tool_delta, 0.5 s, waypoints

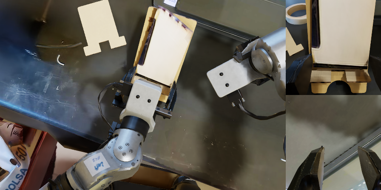R 188 795 176, -4 99 11, -48 -11 87, 42. L 20 819 156, 31 43 85, 94 1 -34, 72. Camera 881, 0 99 15, 100 0 0

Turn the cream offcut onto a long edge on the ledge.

R500500500500500500501 L518465500483495559459
